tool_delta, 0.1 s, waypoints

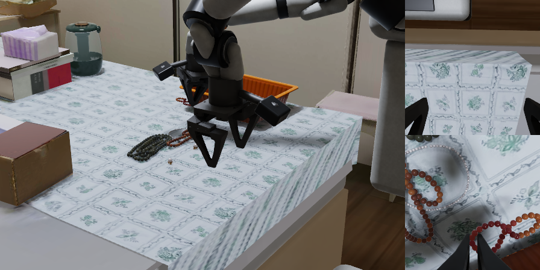R -23 543 1507, -9 99 7, -42 -10 90, 7. L 41 440 972, 3 100 0, -56 1 -83, 89. Camera 616, 0 39 92, 100 0 0

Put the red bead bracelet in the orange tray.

R498499497502500501495 L500500500500500500499
